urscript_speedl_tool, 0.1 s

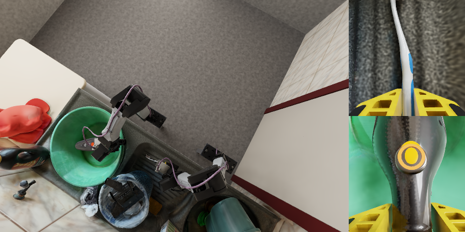R -352 1015 -3, -27 96 -1, -7 -1 100, 36. L -61 1114 -147, -45 84 29, 52 -2 86, 11. Camera 1149, 0 99 15, 100 0 0

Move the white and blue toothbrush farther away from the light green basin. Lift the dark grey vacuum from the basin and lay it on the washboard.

speedl(in_tool([0.003, 0.011, -0.109, -0.06, 0.61, -0.03]), a=5) # right
rq_move(255) # right
speedl(in_tool([-0.148, 0.015, -0.123, 0.04, 0.02, 0.00]), a=5) # left
rq_move(255) # left
